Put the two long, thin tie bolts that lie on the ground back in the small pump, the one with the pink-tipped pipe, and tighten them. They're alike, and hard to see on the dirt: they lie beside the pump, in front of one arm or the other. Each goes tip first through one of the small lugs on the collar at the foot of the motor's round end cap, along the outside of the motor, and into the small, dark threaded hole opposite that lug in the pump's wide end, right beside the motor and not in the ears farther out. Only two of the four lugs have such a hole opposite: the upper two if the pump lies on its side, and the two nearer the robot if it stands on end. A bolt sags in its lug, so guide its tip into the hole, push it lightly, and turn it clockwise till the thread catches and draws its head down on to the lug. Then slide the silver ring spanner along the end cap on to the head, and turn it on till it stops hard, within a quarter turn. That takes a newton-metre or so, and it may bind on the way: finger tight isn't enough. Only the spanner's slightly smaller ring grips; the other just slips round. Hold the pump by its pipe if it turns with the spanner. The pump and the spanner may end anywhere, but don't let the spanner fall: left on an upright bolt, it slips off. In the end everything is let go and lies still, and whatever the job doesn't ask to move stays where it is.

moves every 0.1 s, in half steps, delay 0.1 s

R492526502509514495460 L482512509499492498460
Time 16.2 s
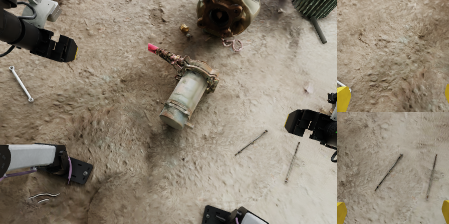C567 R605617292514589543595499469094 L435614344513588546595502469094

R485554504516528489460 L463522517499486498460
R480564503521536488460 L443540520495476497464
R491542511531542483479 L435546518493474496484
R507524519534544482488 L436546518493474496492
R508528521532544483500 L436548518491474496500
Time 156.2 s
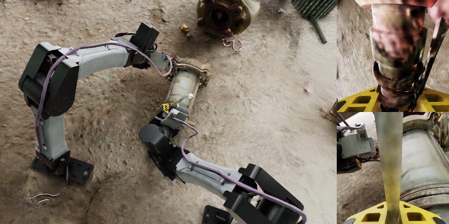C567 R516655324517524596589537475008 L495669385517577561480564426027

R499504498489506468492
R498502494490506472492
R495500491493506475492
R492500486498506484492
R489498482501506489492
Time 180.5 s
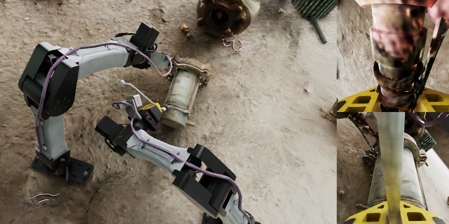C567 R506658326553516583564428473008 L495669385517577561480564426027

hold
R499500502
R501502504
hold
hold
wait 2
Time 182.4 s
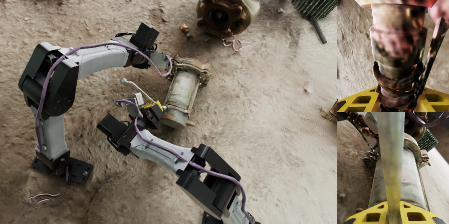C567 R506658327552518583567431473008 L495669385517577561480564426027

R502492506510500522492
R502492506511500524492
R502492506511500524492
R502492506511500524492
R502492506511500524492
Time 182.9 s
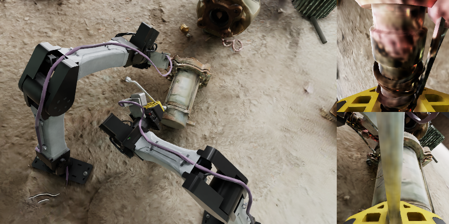C567 R507657327550520584574439472008 L495669385517577561480564426027

R502492506511500526492
R505492505511500526492
R509492504511500526492
R507494504510500520492
R505494505506502513492
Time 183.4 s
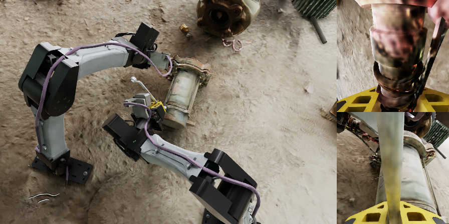C567 R508657327546523586581449471008 L495669385517577561480564426027

R504496505505502509492
R504496505504504507492
R504496505504504507492
R504496505504504507492
R504496505504502505492
R504496505504502505492
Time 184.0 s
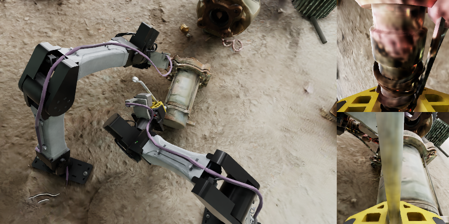C567 R508657327545523586582451471008 L495669385517577561480564426027

R502496506504502505492
R502496506
R502496506
R502496506
R502496506
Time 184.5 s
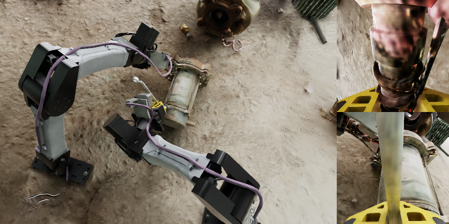C567 R508657327545523586582452470008 L495669385517577561480564426027

R498494507508500514492
R494490510515498525492
R498490507518498534492
R502490506520496542492
R501490504521496544492
R503490503524496547492
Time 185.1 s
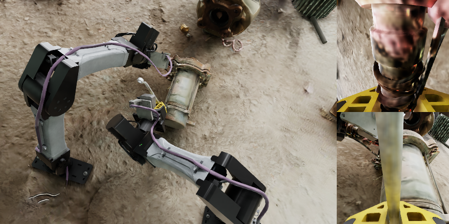C567 R509656326541524588587462469008 L495669385517577561479564426027

R505496503520498540492
R505498503516500535492 L498506501
R505502503514502529492 L496510501
R503502503514504527492 L496510501
R501502504514504527492 L498512501
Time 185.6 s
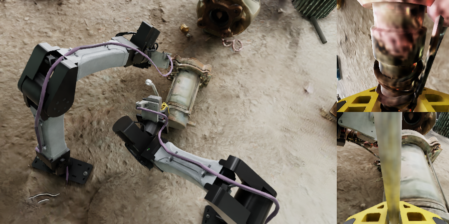C567 R511655325537524590591473470008 L496668384517576562478564427027

R501502504511504526492 L499512498
R501502504511504526492 L501510498
R501504504511504526492 L501510498
R501504504511504526492 L499510498
R501502504511504524492 L499510498
R499504504510504522492 L499510498
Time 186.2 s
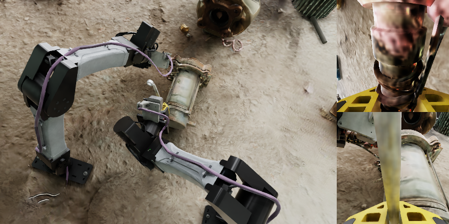C567 R511655325536524590592476469008 L496668384517576562478564427027

R499504504509504518492 L501510498
R499504504507502517492 L499510498
R497504505506502515492 L501510498
R497502505506502515492 L501510498
R497504505506502513492 L501510498
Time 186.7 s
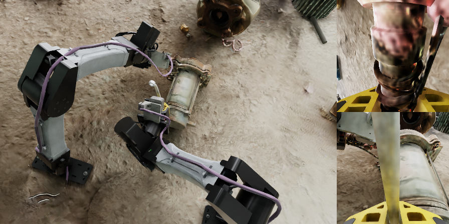C567 R511655325536524590593479468008 L496668384517576562478564427027

R497504505506502513492 L499510498
R497504505506502513492 L501508498
R497504505506502513492 L502508499
R497504505506502513492 L502508499
R497502505506502513492 L502506499
R497502505505502511492 L502506499
R497504505505502511492 L502506499
R497504505505502511492 L502506499
R497502505505502511492 L502506499
R497504505505502511492 L500506500
R497504505505502511492 L500506500
R497502505505502511492 L500506500
R501506502499504498492 L501506498
R504508501496506485492 L502506499
R501508502491506474492 L500506500
R499510502487506462492 L500506500
R497510503484508450492
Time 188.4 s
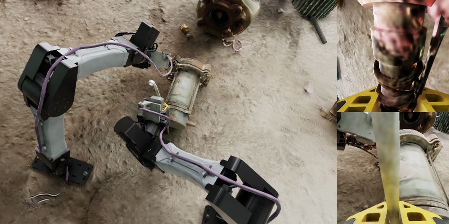C567 R511655325536524590593479469008 L496668384517577562479564426027

R499510502482508445492
R499508502481508439492 L502492499
R500508500479508433492 L502492499
R498508501480508435492 L502492499
R498508499481506439492 L502492499
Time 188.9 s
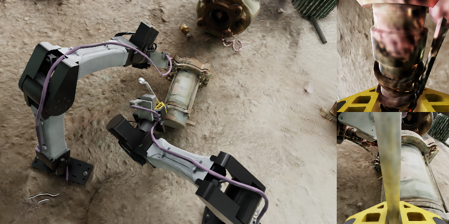C567 R509656326543522588586462467008 L495670385517578560481563425027

R498508492482504445492 L502492499
R497510488482502451492 L502492499
R494508485484502459492 L502492499
R491508482488500464492 L502492501
R487506477488498466492 L502492501
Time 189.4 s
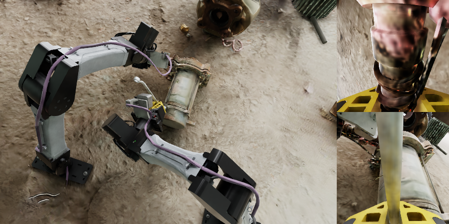C567 R508656327547521586582455465008 L495670385517578560481563425027

R484504473489494468492 L502492501
R484504473488494464492 L502492501
R485504475485494463492 L502492499
R485504475485494463492 L502492499
R483504476485492461492 L500492500
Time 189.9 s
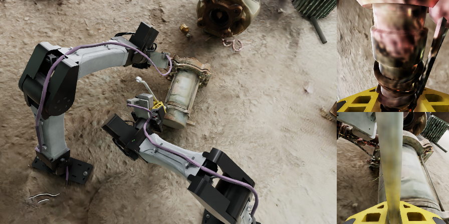C567 R509656326548521585583458463008 L495670385517578560481563425027

R483506476485492461492 L502492501
R483506476485492461492 L501494502
R488506479485494461492 L502494499
R488504479485494463492 L502492501
R493504481486494471492 L502492501
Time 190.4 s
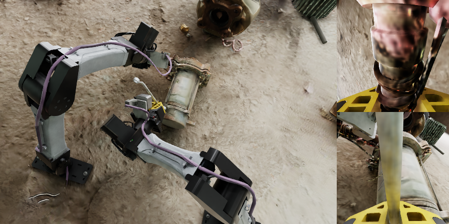C567 R507656326549519585581454464008 L495670385517578560481563425027

R504504491487496477492 L502492501
R515508500489500482492 L502492501
R513508503493500490492 L502492501
R511508503495502495492 L502492499
R509508504 L502492499
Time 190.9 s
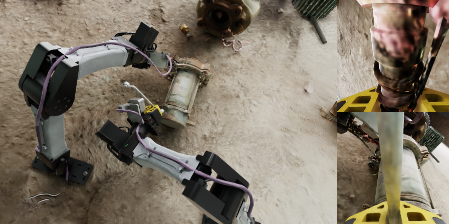C567 R505656323548517586576443469008 L495670385517578560481563425027

R504506501 L501492502
R501504502 L502492501
R496504501 L502492499
R496504501 L502492499
R496504501 L502492501
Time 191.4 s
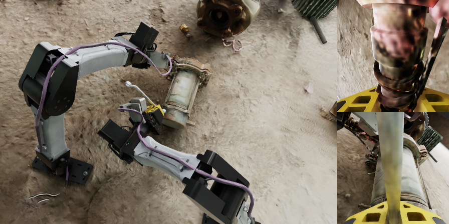C567 R507657323549517585575442469008 L495670385517578560481563425027

R496502501 L502494499
L502492501
L502494499
L502492501
L502494501
R496492495503498510492 L502492501
R499486490505498517492 L502492499
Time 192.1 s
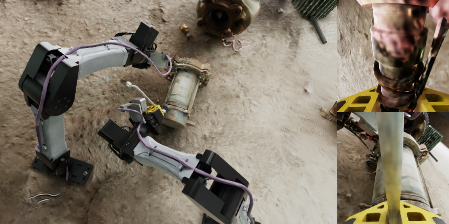C567 R507657323549518585576443468008 L495670385517578560481563425027

R511468480505496517492 L502492501
R526448474504496515492 L501494502
R550436469506496513492 L502492501
R562438468508496512492 L502492501
R569462470507496510492 L501492502
